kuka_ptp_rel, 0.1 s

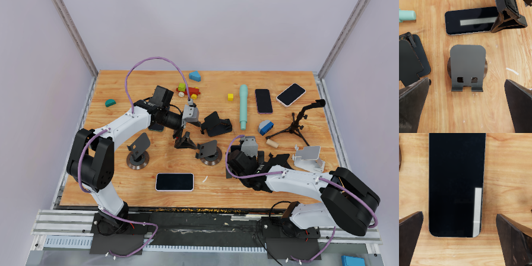R joints 52 74 29 -13 33 40, 217 -146 29, 69 1 -72, 4 -100 2, 91. L joints -24 98 70 -32 59 56, 293 33 149, -11 -89 -45, -99 12 0, 91. Camera -182 2 959, 51 2 -86, 2 -100 -1

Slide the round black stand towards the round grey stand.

R: PTP_REL {A1 0.73, A2 -1.45, A3 2.27, A4 -3.91, A5 0.39, A6 0.75}
R: GRIP(91.0)
L: GRIP(91.0)
